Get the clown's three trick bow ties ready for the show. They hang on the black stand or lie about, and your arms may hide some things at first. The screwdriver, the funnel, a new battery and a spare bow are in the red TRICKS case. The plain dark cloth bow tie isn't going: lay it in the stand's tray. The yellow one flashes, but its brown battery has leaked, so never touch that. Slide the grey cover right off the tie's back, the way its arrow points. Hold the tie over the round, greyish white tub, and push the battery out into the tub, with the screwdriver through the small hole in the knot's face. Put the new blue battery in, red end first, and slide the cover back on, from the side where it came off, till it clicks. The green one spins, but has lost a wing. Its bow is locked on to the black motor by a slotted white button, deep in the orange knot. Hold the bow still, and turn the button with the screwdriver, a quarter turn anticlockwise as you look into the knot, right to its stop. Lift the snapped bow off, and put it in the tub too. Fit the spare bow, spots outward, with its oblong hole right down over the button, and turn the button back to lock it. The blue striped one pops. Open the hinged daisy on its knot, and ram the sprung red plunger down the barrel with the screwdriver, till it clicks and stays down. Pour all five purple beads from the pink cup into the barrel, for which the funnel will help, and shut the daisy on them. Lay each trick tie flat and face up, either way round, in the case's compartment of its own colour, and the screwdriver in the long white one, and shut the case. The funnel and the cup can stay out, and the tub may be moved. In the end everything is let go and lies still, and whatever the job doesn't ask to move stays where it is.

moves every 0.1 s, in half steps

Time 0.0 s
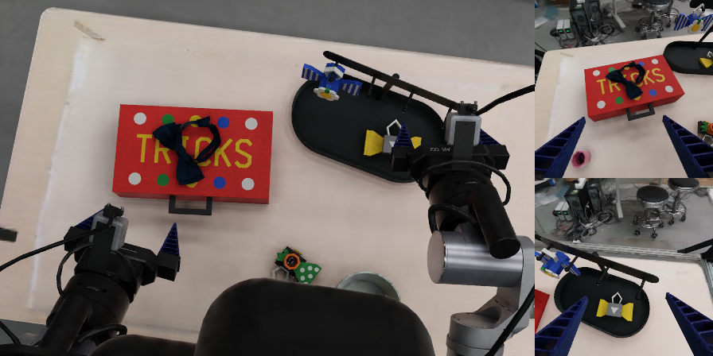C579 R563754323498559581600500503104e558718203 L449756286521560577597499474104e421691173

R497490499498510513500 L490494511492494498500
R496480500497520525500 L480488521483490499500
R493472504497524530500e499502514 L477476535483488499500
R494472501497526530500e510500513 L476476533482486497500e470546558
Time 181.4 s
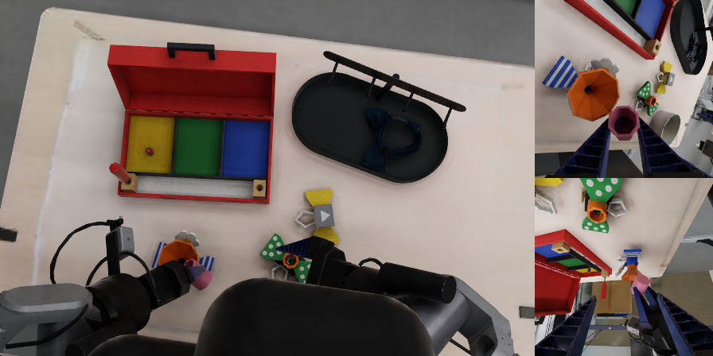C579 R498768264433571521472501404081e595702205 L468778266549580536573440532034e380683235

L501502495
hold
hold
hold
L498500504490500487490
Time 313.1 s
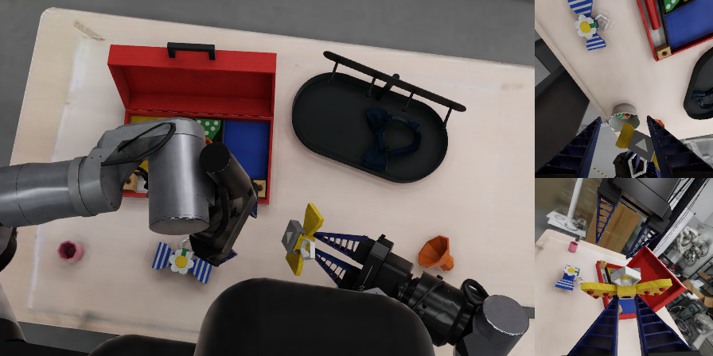C579 R512754277411512544531446578022e590702192 L487753278518598490544502590062e409689274

R498506504528486481490 L458552481504492510500
R497504502529486482490 L458552481504492510500
R498506504529486482490 L462554484504492510500
R497508502528484481490 L462556481504492510500
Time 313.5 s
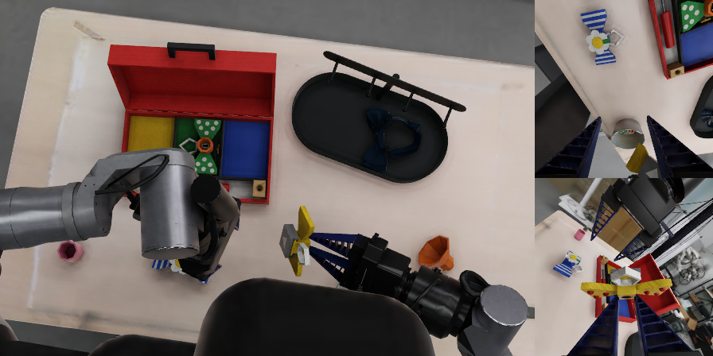C579 R511755276408516537514427567022e590703195 L480763274513599493539501592062e405692268

R498508504530484480490 L465558484505490511500
R498508501531484481490 L465560484505490511500
R498510501529484482490 L469562484504492510500
R499510503529486482490 L471562483502492508500
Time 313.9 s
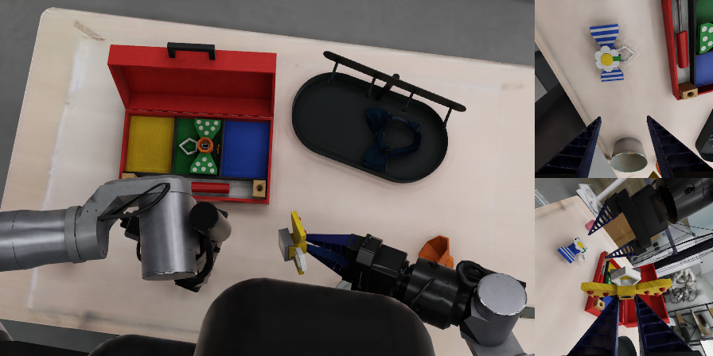C579 R510756276407520531498415552022e590704198 L475773272508600497534500594062e403695264

R499510503529484482490 L476562484504492510500
R498512501529484482490 L477564486502492511500e511534465
R499512503529484482490 L483564487502492511500e513534464
R498512501527484483490 L482566490504490510500
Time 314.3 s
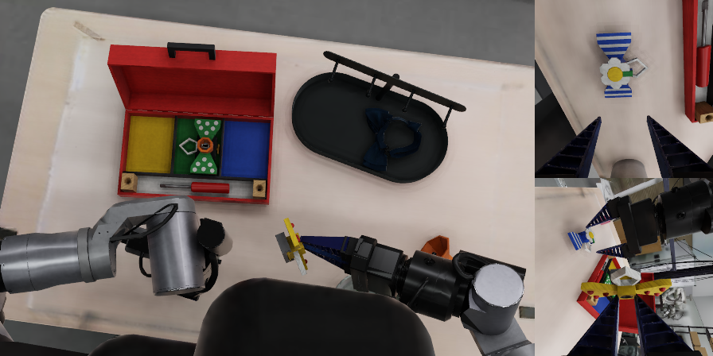C579 R509759276407527524480406529022e590704201 L472787269502600500528500596062e405701257

R498514501527482483490 L487540494503496505500
R498514501527482483490 L487516494
R499514503528482485490 L494504501
R498514501530482484490 L492504502
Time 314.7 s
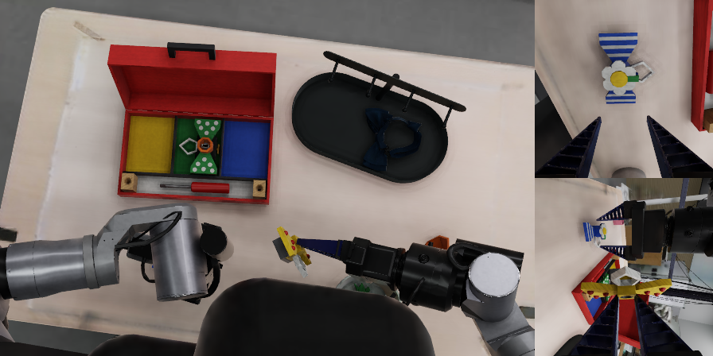C579 R509762275408534518466406505022e590705204 L472790268502600500527500596062e406703256

R498516501530482484490 L492504502
R498516501528480485490 L492504502
R499516503527480483490 L492504502
R502518503527482483490 L492504502
